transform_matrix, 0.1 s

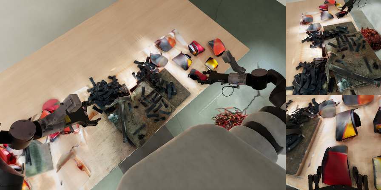R 247 -471 33, 70 40 -59, 31 -92 -25, 70. L 372 99 186, 2 -69 -72, -100 5 -7, 70. Camera 132 19 834, 26 -19 -95, -59 -81 0
right matrix: 0.642 0.306 0.703 0.247 0.003 -0.918 0.397 -0.471 0.767 -0.252 -0.590 0.033; gripper: 0.070
left matrix: -0.081 -0.997 0.015 0.372 -0.719 0.048 -0.694 0.099 0.690 -0.067 -0.720 0.186; gripper: 0.070

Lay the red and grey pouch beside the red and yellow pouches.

right matrix: 0.642 0.302 0.704 0.228 0.001 -0.919 0.393 -0.482 0.766 -0.252 -0.591 0.055
